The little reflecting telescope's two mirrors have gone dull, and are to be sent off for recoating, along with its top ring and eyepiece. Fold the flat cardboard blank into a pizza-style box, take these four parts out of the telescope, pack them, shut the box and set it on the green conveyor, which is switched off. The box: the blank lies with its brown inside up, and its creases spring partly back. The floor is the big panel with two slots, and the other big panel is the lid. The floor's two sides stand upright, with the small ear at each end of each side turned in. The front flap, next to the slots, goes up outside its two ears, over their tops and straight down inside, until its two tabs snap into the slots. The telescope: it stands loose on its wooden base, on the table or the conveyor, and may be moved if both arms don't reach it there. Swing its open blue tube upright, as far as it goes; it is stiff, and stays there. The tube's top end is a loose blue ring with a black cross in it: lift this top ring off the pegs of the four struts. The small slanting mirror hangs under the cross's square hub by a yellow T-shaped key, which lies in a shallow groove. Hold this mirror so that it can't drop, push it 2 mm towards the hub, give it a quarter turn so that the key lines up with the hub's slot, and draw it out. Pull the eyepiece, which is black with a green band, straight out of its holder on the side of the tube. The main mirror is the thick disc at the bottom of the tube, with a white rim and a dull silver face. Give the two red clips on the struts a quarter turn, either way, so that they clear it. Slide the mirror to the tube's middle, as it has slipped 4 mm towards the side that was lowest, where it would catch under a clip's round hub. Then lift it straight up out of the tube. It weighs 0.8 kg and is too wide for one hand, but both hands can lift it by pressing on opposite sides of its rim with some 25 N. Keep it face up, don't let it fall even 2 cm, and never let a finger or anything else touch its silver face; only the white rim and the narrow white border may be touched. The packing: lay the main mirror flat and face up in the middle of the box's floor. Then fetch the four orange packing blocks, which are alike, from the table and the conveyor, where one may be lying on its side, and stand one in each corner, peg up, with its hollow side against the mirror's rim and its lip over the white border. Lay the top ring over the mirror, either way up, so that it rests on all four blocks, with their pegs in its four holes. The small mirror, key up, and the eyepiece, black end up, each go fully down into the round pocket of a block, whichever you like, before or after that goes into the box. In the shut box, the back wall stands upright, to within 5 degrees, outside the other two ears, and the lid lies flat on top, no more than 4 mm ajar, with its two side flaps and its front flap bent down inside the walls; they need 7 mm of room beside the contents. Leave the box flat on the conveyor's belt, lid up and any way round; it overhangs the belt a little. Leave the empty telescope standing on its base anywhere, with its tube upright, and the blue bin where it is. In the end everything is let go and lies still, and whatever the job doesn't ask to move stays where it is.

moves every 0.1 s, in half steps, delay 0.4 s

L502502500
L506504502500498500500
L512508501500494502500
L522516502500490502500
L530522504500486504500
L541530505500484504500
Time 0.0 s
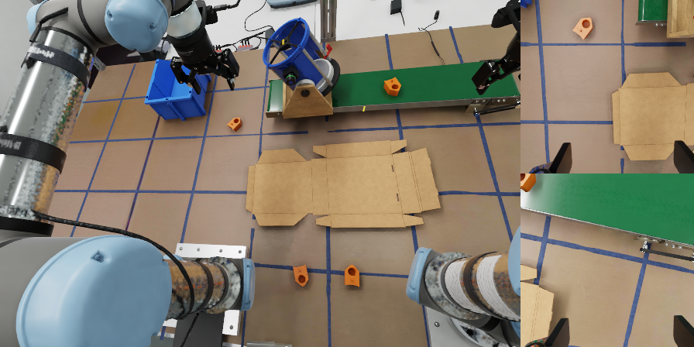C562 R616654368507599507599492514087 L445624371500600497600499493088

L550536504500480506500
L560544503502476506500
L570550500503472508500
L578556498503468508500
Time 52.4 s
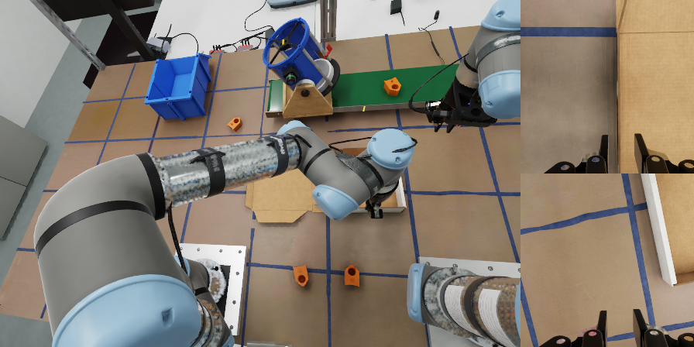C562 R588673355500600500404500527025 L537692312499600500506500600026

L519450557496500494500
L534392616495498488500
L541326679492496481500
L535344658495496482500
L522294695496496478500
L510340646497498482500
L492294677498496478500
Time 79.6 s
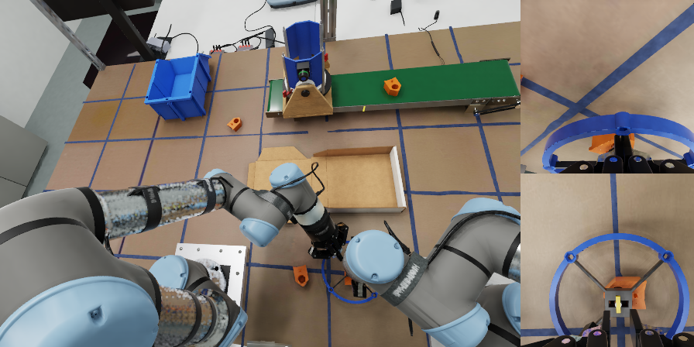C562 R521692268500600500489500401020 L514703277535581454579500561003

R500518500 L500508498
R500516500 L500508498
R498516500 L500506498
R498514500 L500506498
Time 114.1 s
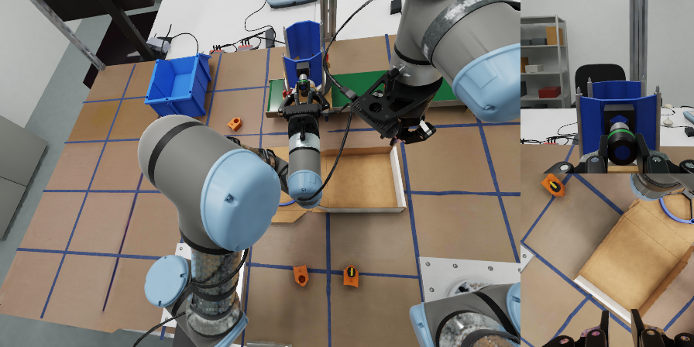C562 R542633329500600500442500581022 L500644387506500600600500494027

L501496490
L501496492
L501496492
L502496494
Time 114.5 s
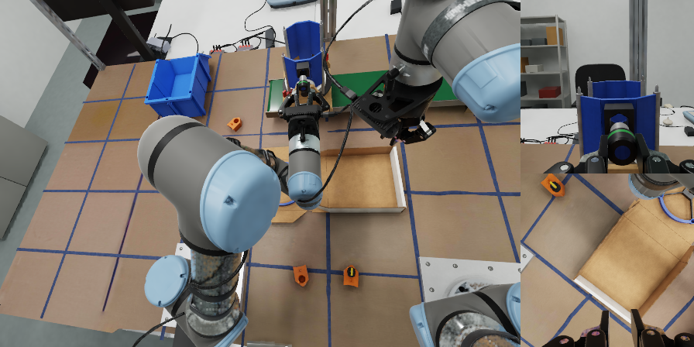C562 R542633329500600500442500581022 L500644386506500600600500494027

L502496496
L502496498
L502496498
L502496498
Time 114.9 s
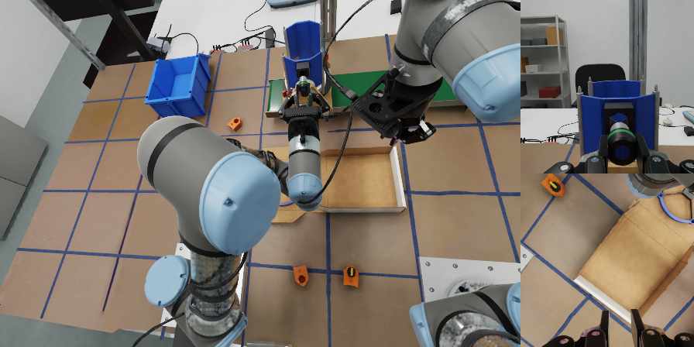C562 R542633329500600500442500581022 L499644385506500600600500494027

L502496498
hold
hold
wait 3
L501496482495506516490
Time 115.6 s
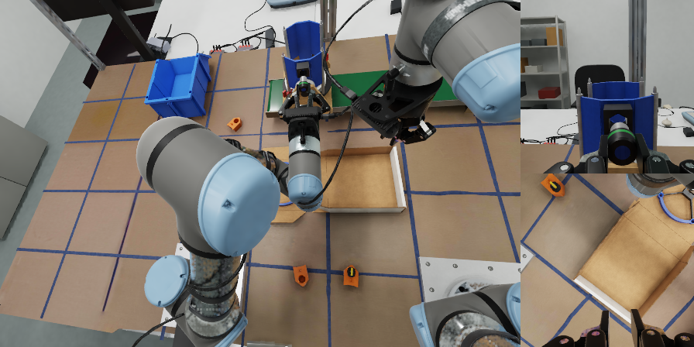C562 R542633329500600500442500581022 L500643384506500600600500494027

L499490436484520549490
L493496384473536583490
L487506367471542589490
L487510389476534572490
L490512423484524547490
L492510454490514527490
L496506476495506512490
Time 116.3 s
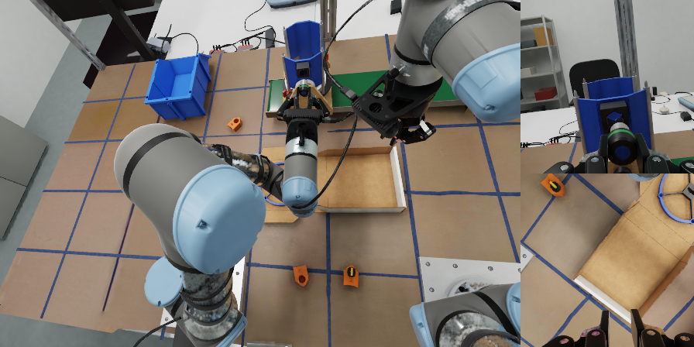C562 R542633329500600500442500581022 L499641376514509599597521485027

L499504488498504506490
L500502494
hold
hold
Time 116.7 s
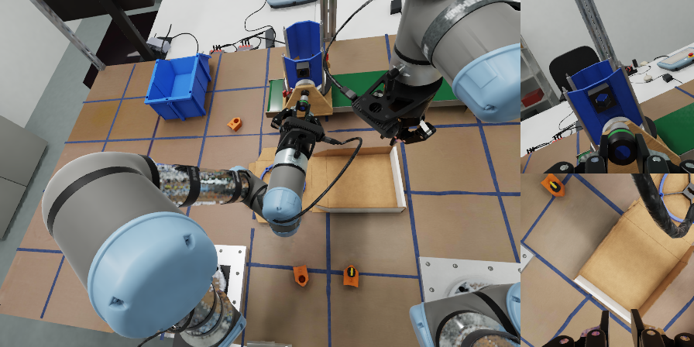C562 R542633329500600500442500581022 L498643367520519596589538474027

hold
hold
hold
hold
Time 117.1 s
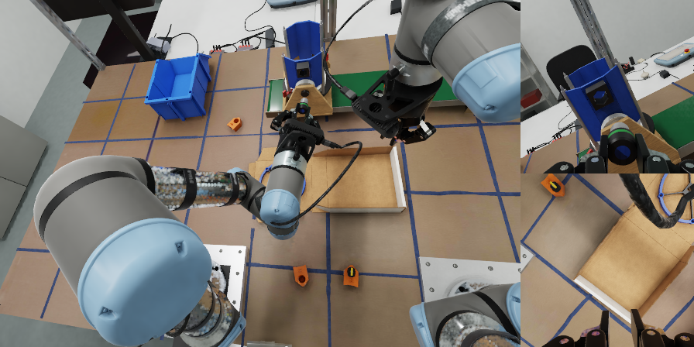C562 R542633329500600500442500581022 L498643366521520596588539472027

hold
hold
hold
hold
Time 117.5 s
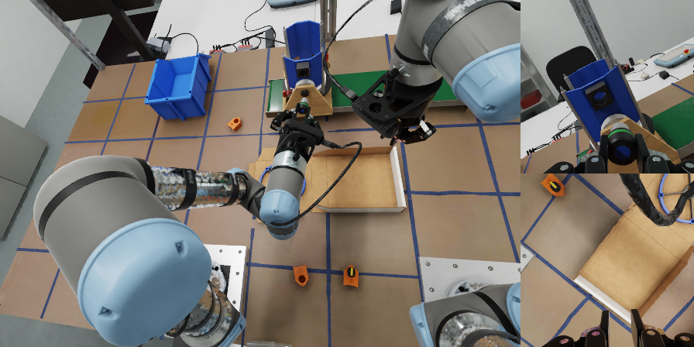C562 R542633329500600500442500581022 L498643366521520596588539473027

hold
L502502498498500502490
L509508493497504508490
L519516484493510519490
L532526473490518529490
L545536460487526541490
L554550443484534553490
L560562427481542566490
L563574411478550576490
L561584393477560582490
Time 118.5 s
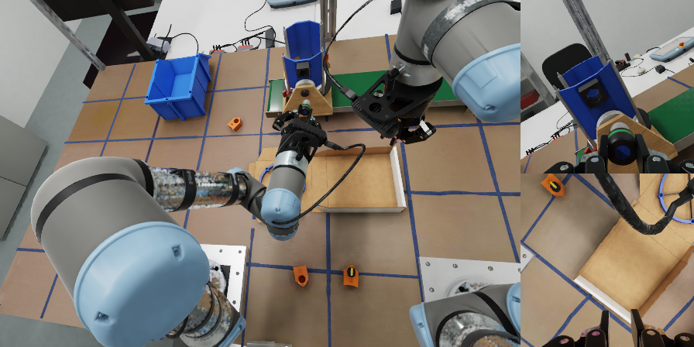C562 R542633329500600500442500581022 L500645365523523595585544469027

L558594373475568588490
L550602355475576592490
L539610336474584594490
L523614321474590594490
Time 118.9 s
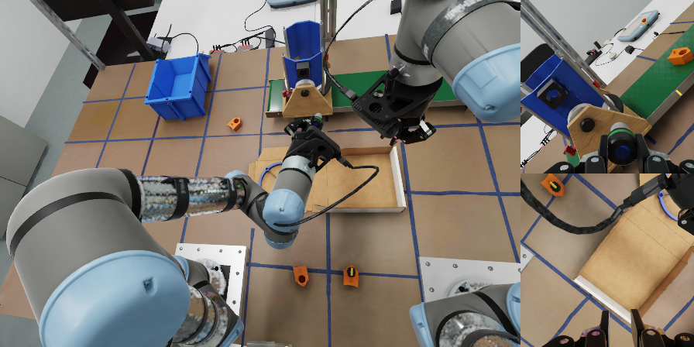C562 R542633329500600500442500581022 L507652358529537588565560453027

L506616307474596594490
L489614296471600591490
L471610290471602587490
L452604285471604583490
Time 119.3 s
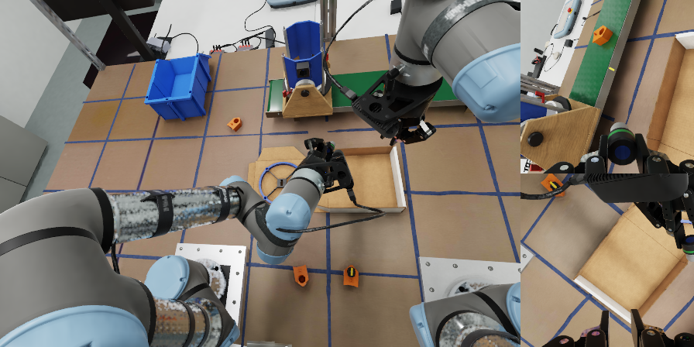C562 R542633329500600500442500581022 L514666339535562570514570431027

L436596286468604577490
L421588290468602571490
L409578299467598565490
L402568309467594559490
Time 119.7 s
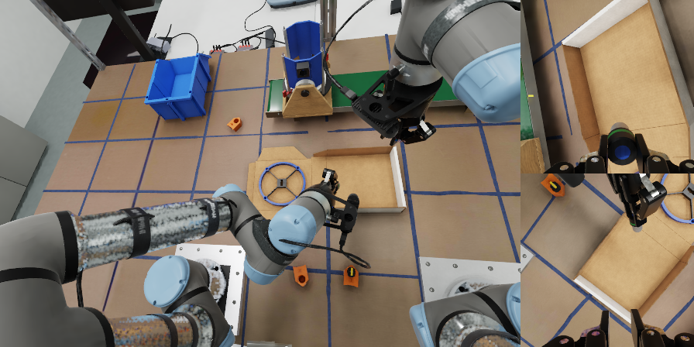C562 R542633329500600500442500581022 L513678318533580550466559427027

L399558324468586551490
L401546342470578545490
L406538361473568536490
L416528384474558530490
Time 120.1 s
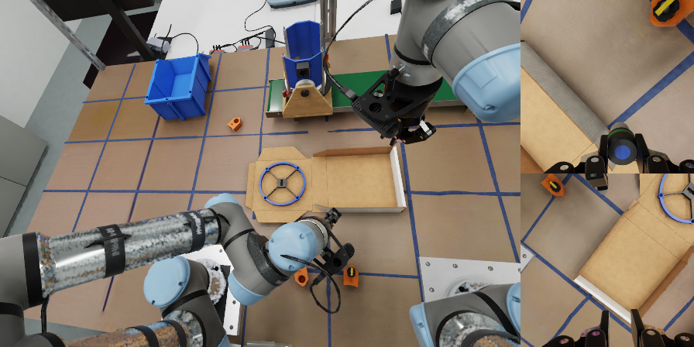C562 R542633329500600500442500581022 L503690290520595524419530449027

L430520407480546524490
L448514434485534517490
L466508457491522511490
L480506474495512506490
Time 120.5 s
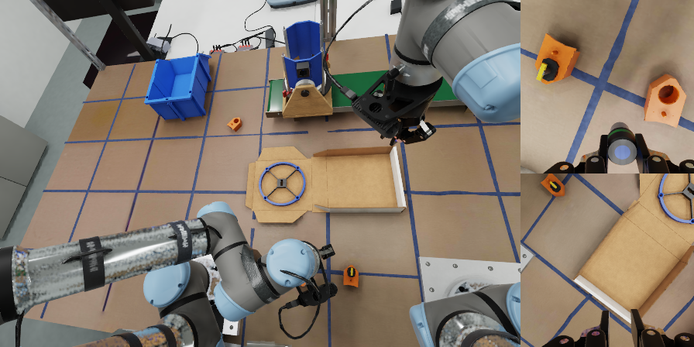C562 R542633329500600500442500581022 L493695274508599509405510472027

L491502485496506502490
L495502492
L498500496
hold
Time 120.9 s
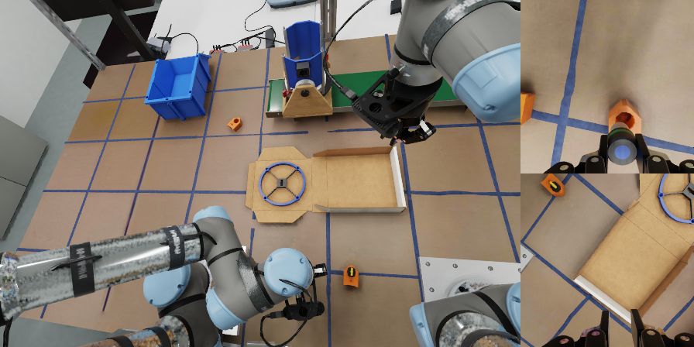C562 R542633329500600500442500581022 L486697264500600501401500487027

hold
hold
hold
hold
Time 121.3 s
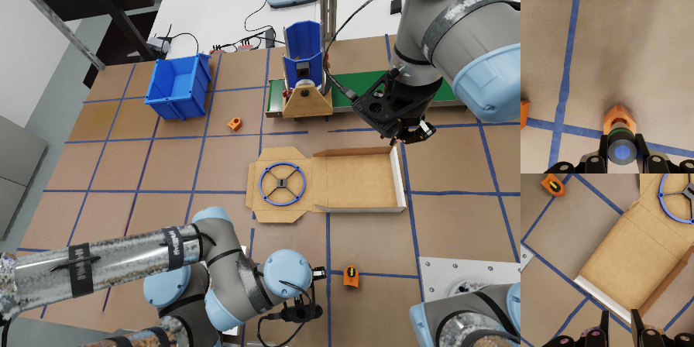C562 R542633329500600500442500581022 L486697264500600500401500489027

hold
L500508502
L500514502502498500490
L500518504504496500490
L500522504504496502490
L498518504
L500516502
L500512502
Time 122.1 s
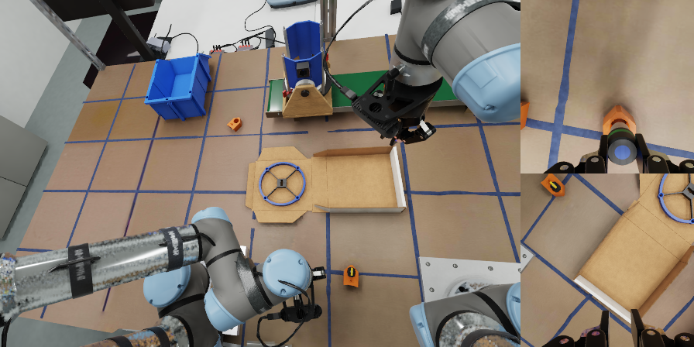C562 R542633329500600500442500581022 L485698264500600500401500488027

L500512500
L500510500
L500512500
L500512500
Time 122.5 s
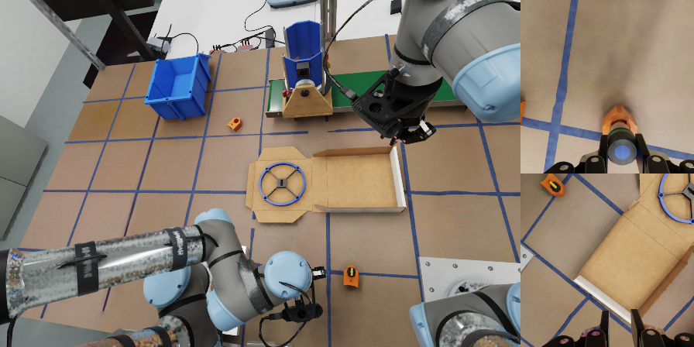C562 R542633329500600500442500581022 L485700264500600501401500487027

L500512500
L500512500
L500512500
L500510500
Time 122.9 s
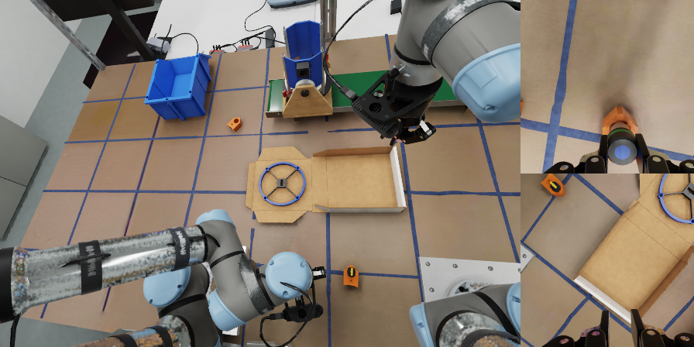C562 R542633329500600500442500581022 L485702264500600501401500487027

L500510500
L500508500
L500508500
L500508500
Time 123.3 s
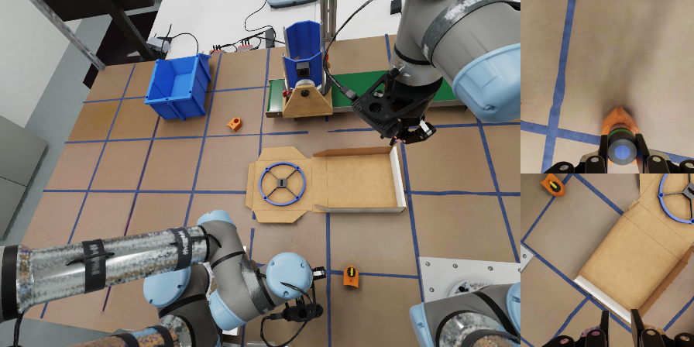C562 R542633329500600500442500581022 L485703264500600501401500487027

L500508500
L500508500
L500508500
L500508500
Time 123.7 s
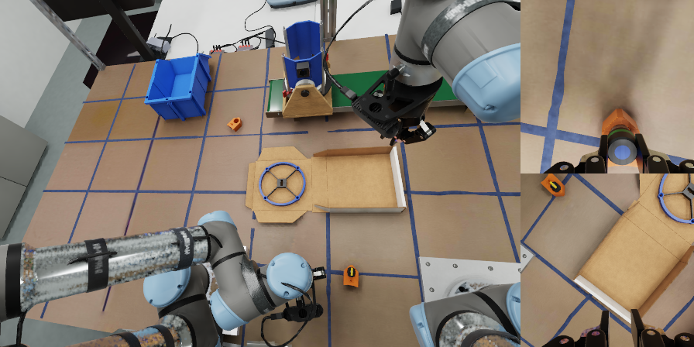C562 R542633329500600500442500581022 L486704264500600501401500487027

L500506500
L498508500
L498508500
L500506500
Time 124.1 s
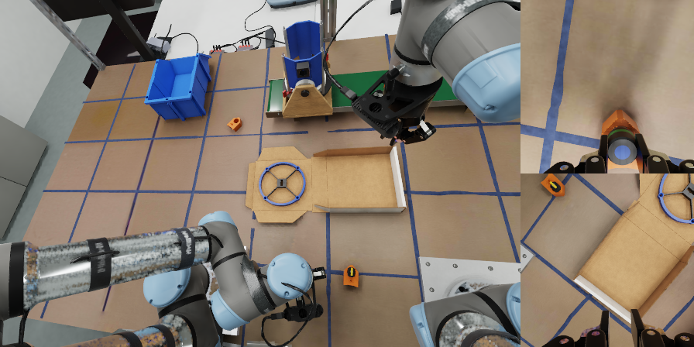C562 R542633329500600500442500581022 L486705264500600501401500487027

L500506500
hold
hold
hold
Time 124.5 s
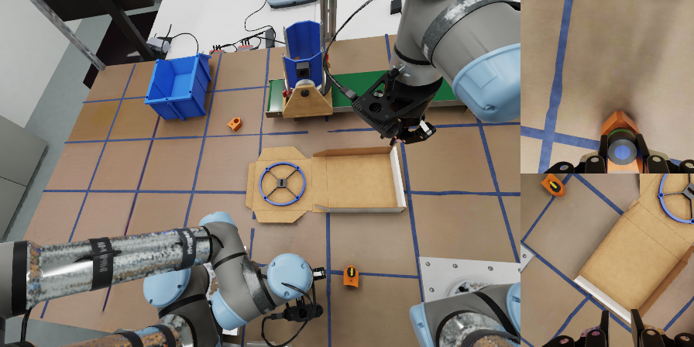C562 R542633329500600500442500581022 L485705264500600501401500487027

hold
hold
L498500500500500500515
L498500500500500500515
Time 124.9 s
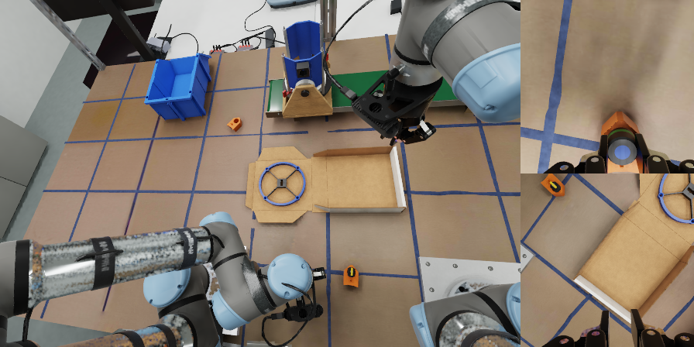C562 R542633329500600500442500581022 L486706264500600502401500487027

L498500500500500500515
L498500500500500500515
L498500500500498500515
hold
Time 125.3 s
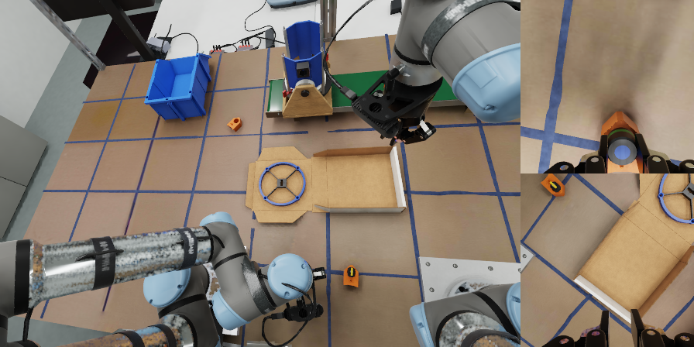C562 R542633329500600500442500581022 L486706264500600502401500487027

hold
hold
hold
hold
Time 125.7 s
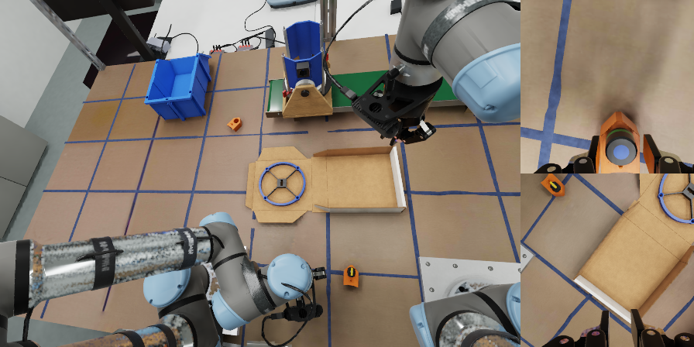C562 R542633329500600500442500581022 L485706264500600502401500487042

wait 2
L500488500
L500476498
L502466500
L502456500
L502452500
L502450500
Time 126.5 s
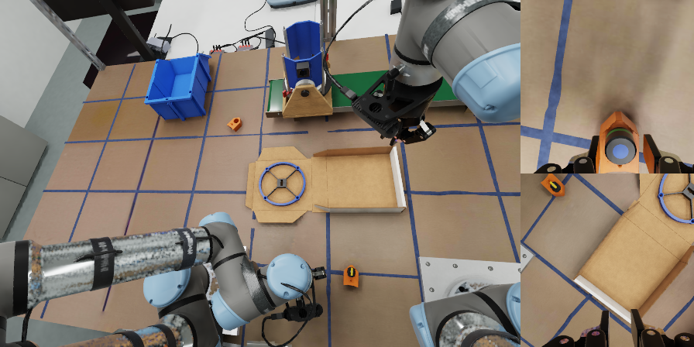C562 R542633329500600500442500581022 L485705264500600502401500486042

L502450500
L502456500
L502468500
L502478498
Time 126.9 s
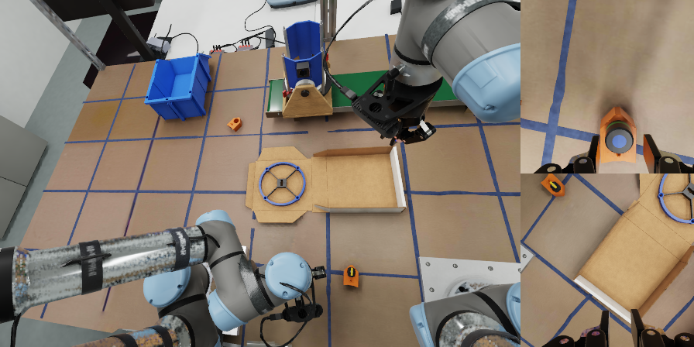C562 R542633329500600500442500581022 L485700264500600502401500486042

L502488498
L502492500
L502496500
hold
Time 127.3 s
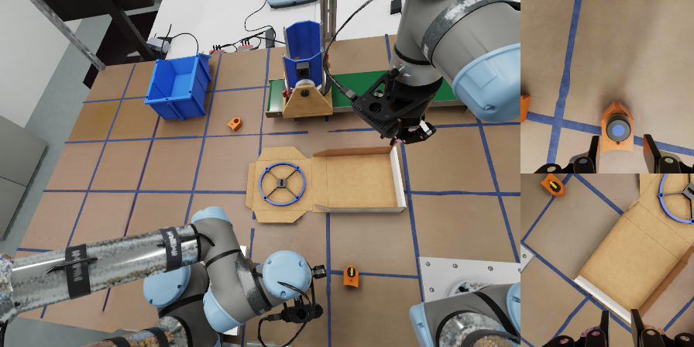C562 R542633329500600500442500581022 L485696264500600502401500486042

hold
hold
hold
hold
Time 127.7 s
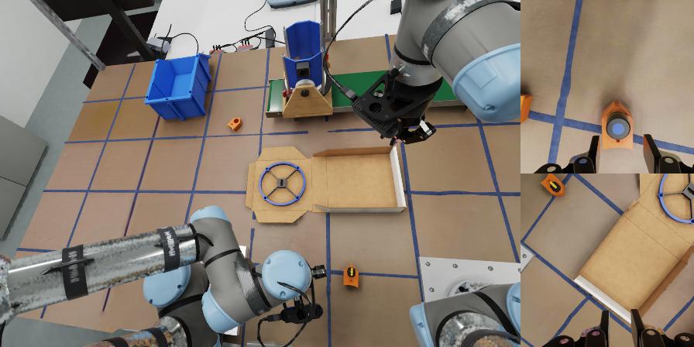C562 R542633329500600500442500581022 L485695264500600502401500486042

L500500502
L502498506500504500500
L507494511498508500500
L510490519498512500500
L514486527496516500500
L519480537496520500500
L524476544494524498500
L527472554494528498500
L527468564494534498500
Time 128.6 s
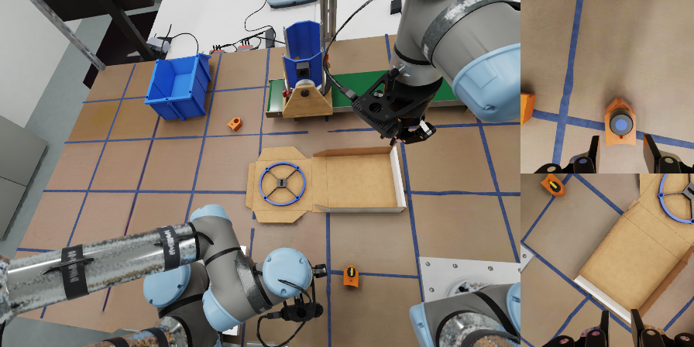C562 R542633329500600500442500581022 L486694265500600502401500489042

L528464572494538497500
L529460580494540497500
L527456588494544495500
L526452596493546493500
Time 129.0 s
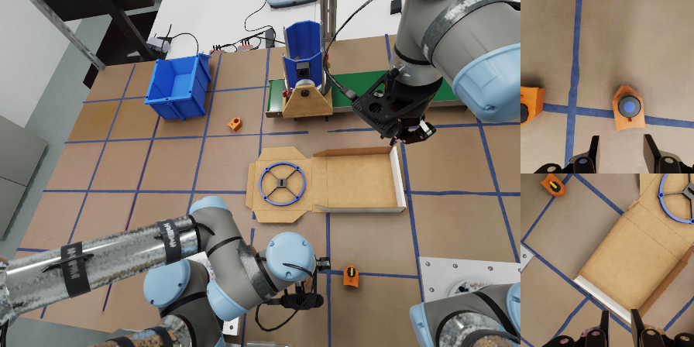C562 R542633329500600500442500581022 L489690271501600499400501501042

L522448603493548493500
L519446609493550491500
L515444615493552491500
L510442620495552488500
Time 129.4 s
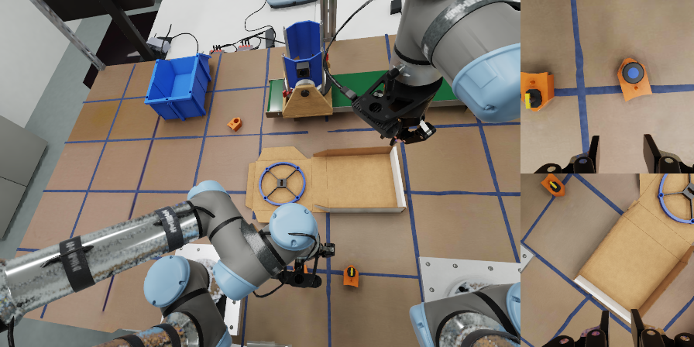C562 R542633329500600500442500581022 L493685281502600497402503518042

L504440622497554488500
L498438625499554486500
L492438625499554486500
L486436626501554484500
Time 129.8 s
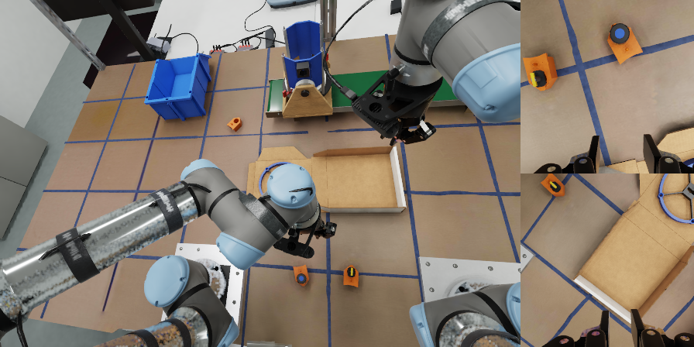C562 R542633329500600500442500581022 L495679294505600493408507538042

L480436626503554484500
L474436625503554484500
L470438621505552484500
L465440617507550483500
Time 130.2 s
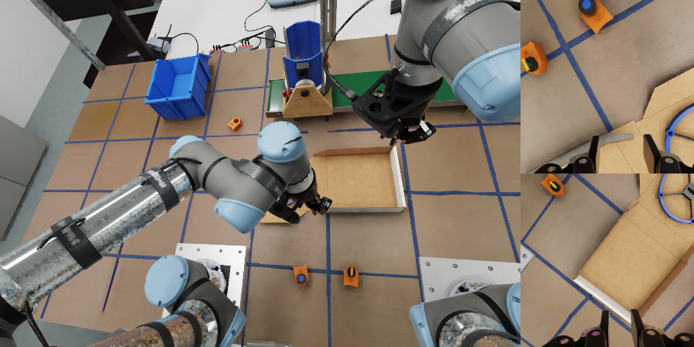C562 R542633329500600500442500581022 L495672307508599491418511556042

L461442614507548483500
L459444608509546485500
L456446600509544485500
L456448594509540487500
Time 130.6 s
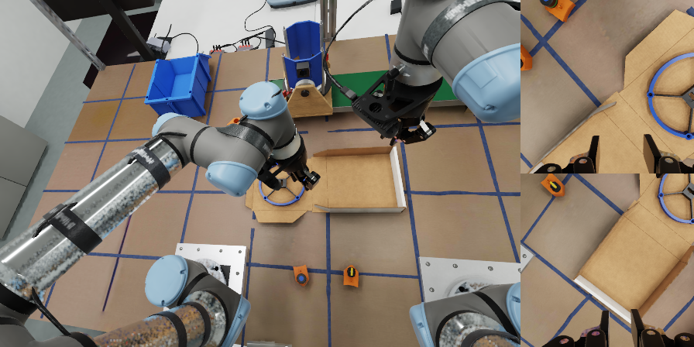C562 R542633329500600500442500581022 L492663324513599490436516575042

L455452584509538487500
L456456576509534489500
L459460568509530489500
L463466559507526491500
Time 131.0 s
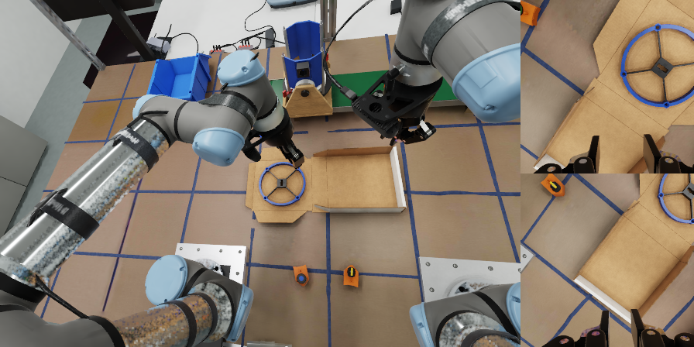C562 R542633329500600500442500581022 L487657337518598491452517586042

L468472549505522492500
L475478538505516494500
L482486528504512496500
L487492517502508498500
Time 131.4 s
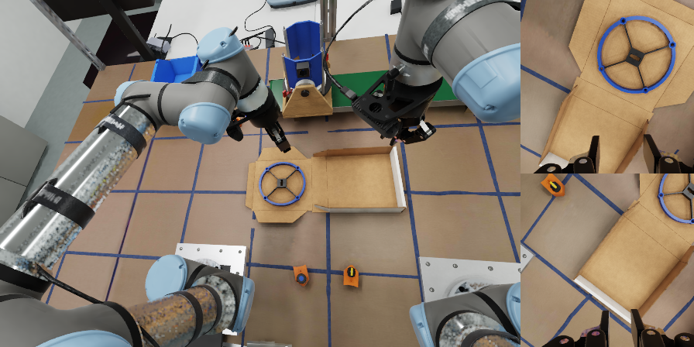C562 R542633329500600500442500581022 L483652345521598492464515592042

L493496511
L496498504
hold
hold
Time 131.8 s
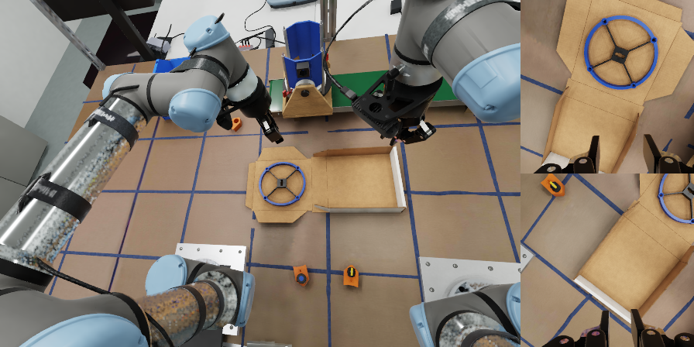C562 R542633329500600500442500581022 L479649350523597493473513595042

hold
hold
L502502524502504498500
L507506586506514496500
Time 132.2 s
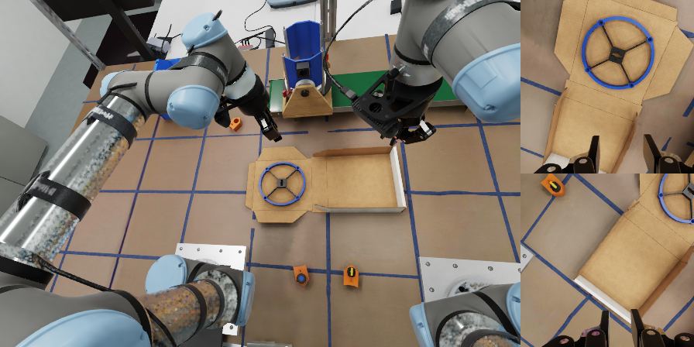C562 R542633329500600500442500581022 L479648351523597493474513596042

L510518668513528491500
L508538748519544486500
L506538716517538489500
L498558745519544486500
L490572740519542488500
L487570710517536489500
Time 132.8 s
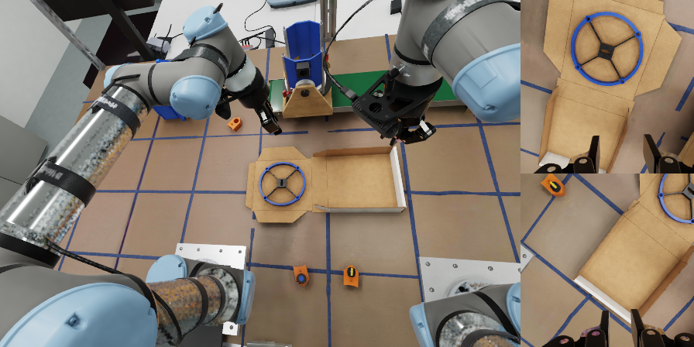C562 R542633329500600500442500581022 L480649360524597493479512597042

L489556653513526493500
L492538595510516495500
L496520550506510498500
L498510524
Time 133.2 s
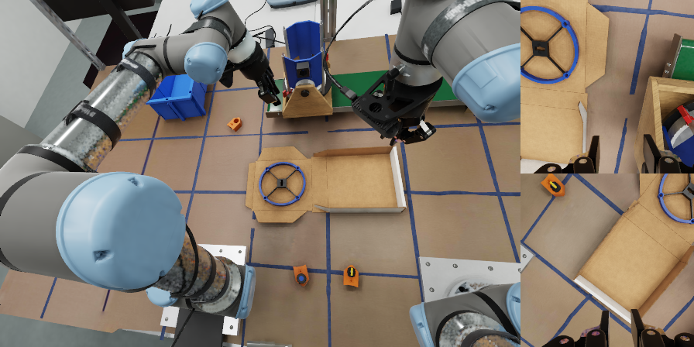C562 R542633329500600500442500581022 L480655389528596496498505600042

L499504510
L500502506
hold
hold
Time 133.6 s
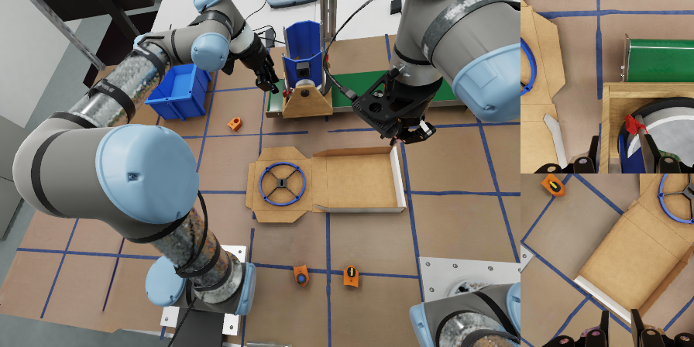C562 R542633329500600500442500581022 L479660403531595497506501600042

hold
hold
hold
R500500502
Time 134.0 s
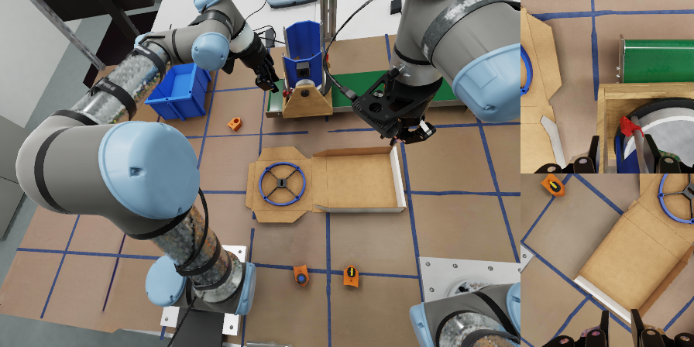C562 R542633329500600500442500581022 L478661404531595498508500600042

R498498506500494502500
R499494512500484502500
R500490522500474504500
R498486530500464506500
R499482538501454508500
R500478546501444510500
R502476552503436510500
R503474558503430512500
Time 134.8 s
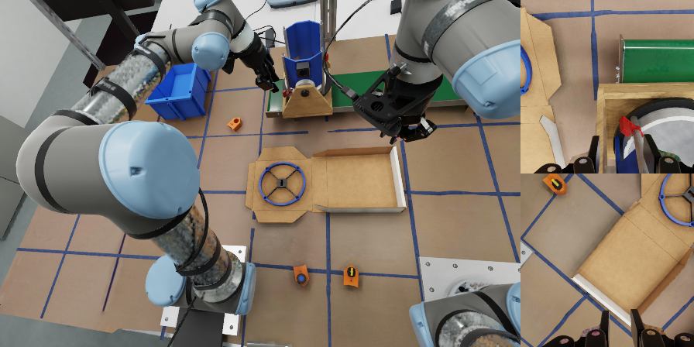C562 R542633330499600500437500578022 L478661404531595498507500600042

R505472562505426512500
R505470566505422512500
R508470568507420511500
R508470568509420511500
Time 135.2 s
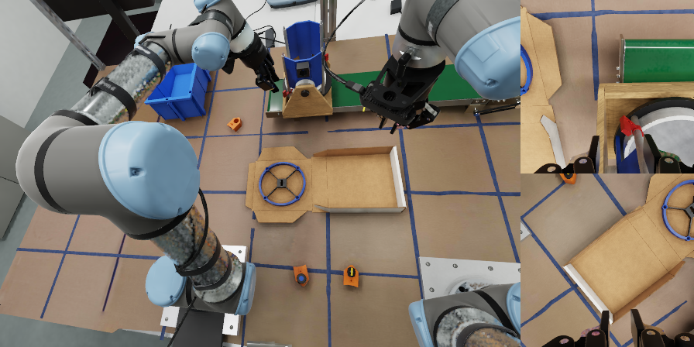C562 R542630335496600500422497562022 L479661404531595498507500600042

R510472567509422511500
R511472565511424511500
R511474561511428511500
R513476557511432509500
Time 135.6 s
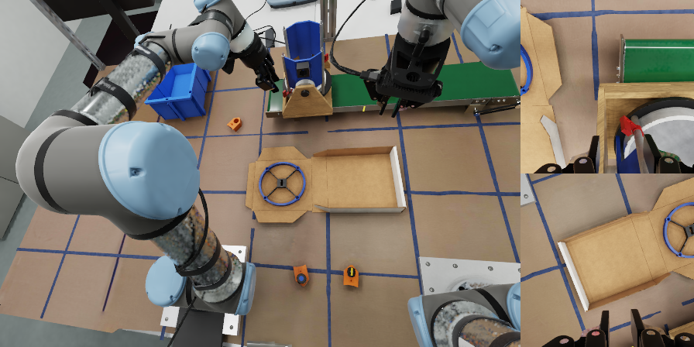C562 R543627344490600500405491530022 L479661404531595498507500600042

R510478551511440509500
R510482543509448507500
R509486535506458505500
R506490526504470504500
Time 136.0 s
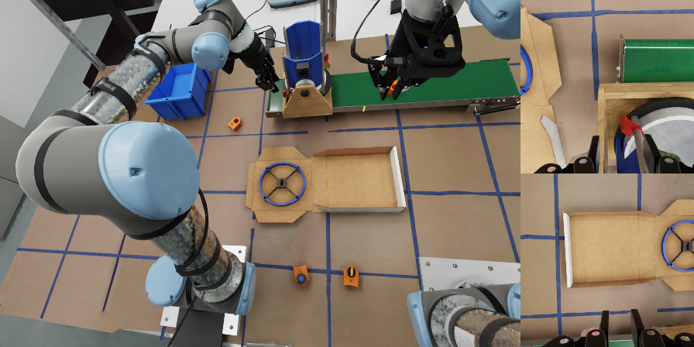C562 R544623351486599500401486499022 L479661404531595498507500600042

R503492516504480502500
R503496510502490502500
R500498506
hold
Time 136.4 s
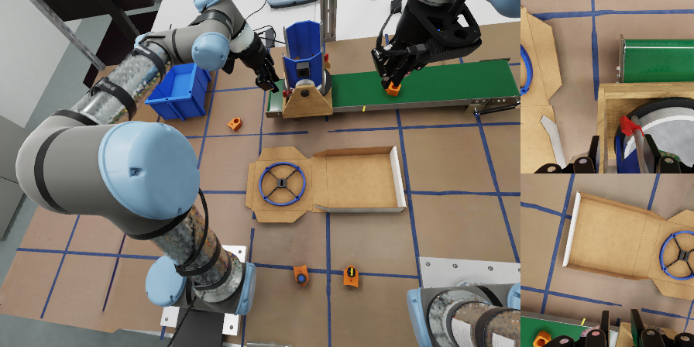C562 R545621356483599500404483478022 L479661404531595498507500600042

hold
hold
hold
hold
